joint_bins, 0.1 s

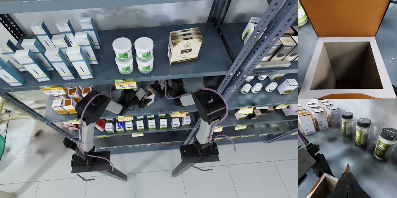R joints 19 102 40 43 -35 -12, 387 -74 153, 54 80 -26, 83 -56 2, 0. L joints -37 122 51 44 21 10, 365 -40 63, 45 -79 -42, -87 -50 1, 56. Camera -190 -27 974, 51 -2 -86, -7 -100 -2

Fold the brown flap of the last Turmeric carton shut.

130 129 128 130 130 128 0 128 128 128 128 128 128 142
